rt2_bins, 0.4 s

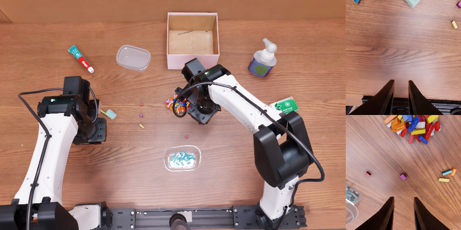R 316 -73 78, -3 -2 -100, 75 -66 -1, 24. L 229 260 140, -1 -1 -100, 5 -100 1, 19. Camera 24 31 909, 34 0 -94, -2 -100 0

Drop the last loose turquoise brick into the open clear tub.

0 149 117 117 129 129 175 188 128 128 128 128 128 128 200
